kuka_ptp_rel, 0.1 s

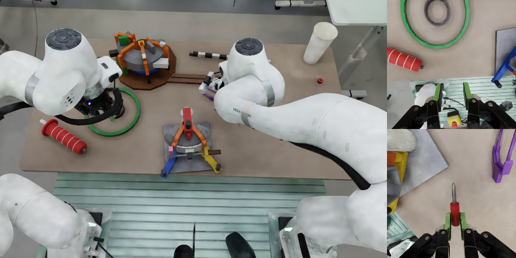R joints 2 -16 35 -140 12 127 -38, 358 -133 106, -1 0 -100, 93 -36 -1, 14. L joints -29 -45 2 -150 2 106 -25, 282 265 207, 0 0 -100, 0 -100 0, 40. Camera -150 0 1036, 44 0 -90, 2 -100 1

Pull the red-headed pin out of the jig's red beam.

R: PTP_REL {A1 -0.21, A2 2.20, A3 -0.60, A4 -0.56, A5 -1.21, A6 2.54, A7 2.79}
R: GRIP(0.0)
L: GRIP(40.5)
